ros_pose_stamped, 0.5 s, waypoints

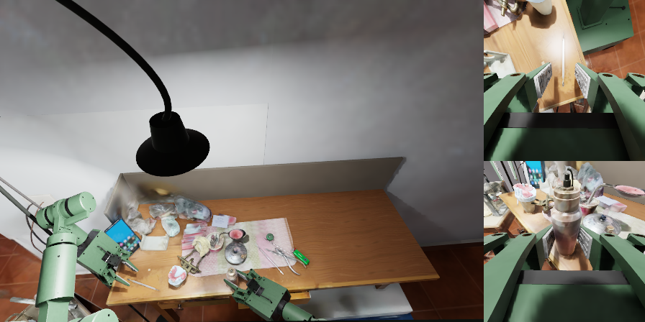R 400 41 50, 54 67 -50, 78 -63 0, 36. L 401 393 71, -9 -28 -96, -96 30 0, 40. Base. Camera 111 -1 903, 71 0 -70, -1 -100 -1
right_pose: {position: {x: 0.3995, y: 0.0412, z: 0.0502}, orientation: {x: -0.781, y: -0.375, z: -0.451, w: 0.215}}
right_gripper: {position: 0.0357}
left_pose: {position: {x: 0.4014, y: 0.3935, z: 0.0715}, orientation: {x: 0.587, y: -0.796, z: 0.089, w: 0.120}}
left_gripper: {position: 0.0402}
base: {forward: 0.0000, left: 0.0000, turn_left: 0.000}

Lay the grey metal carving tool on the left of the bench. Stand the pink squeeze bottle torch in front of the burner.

right_pose: {position: {x: 0.3996, y: 0.0414, z: 0.0503}, orientation: {x: -0.781, y: -0.375, z: -0.451, w: 0.215}}
right_gripper: {position: 0.0288}
left_pose: {position: {x: 0.4023, y: 0.3939, z: 0.0843}, orientation: {x: 0.586, y: -0.796, z: 0.089, w: 0.120}}
left_gripper: {position: 0.0460}
